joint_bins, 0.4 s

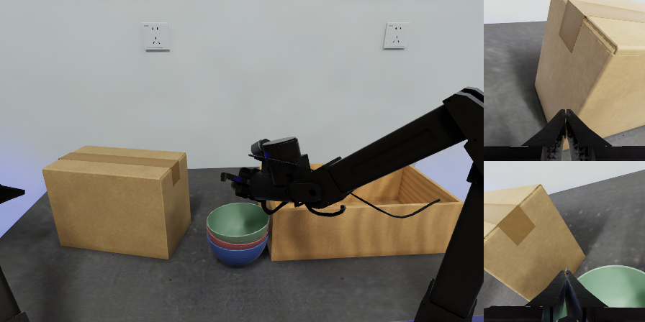R joints 46 86 46 22 10 31, 341 -4 192, 77 55 -33, 37 -80 -47, 0. L joints 48 124 103 -69 70 75, 405 501 159, 68 -64 -37, -58 -77 26, 0. Camera -326 29 521, 92 -7 -38, -7 -100 0

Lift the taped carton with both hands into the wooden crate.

132 161 162 124 122 122 0 117 149 175 113 124 123 0
